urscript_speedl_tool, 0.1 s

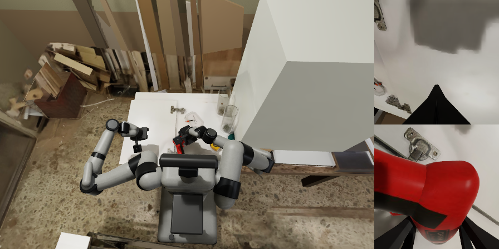R -34 1116 482, -47 88 1, -51 -28 81, 48. L -248 1104 493, 30 94 14, -95 30 3, 0. Camera 1196, 0 89 46, 100 0 0

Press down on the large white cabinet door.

speedl(in_tool([0.080, -0.005, 0.040, -0.10, 0.39, 0.42]), a=5) # right
rq_move(248) # right
speedl(in_tool([0.001, 0.015, 0.072, 0.07, 0.10, -0.05]), a=5) # left
rq_move(255) # left
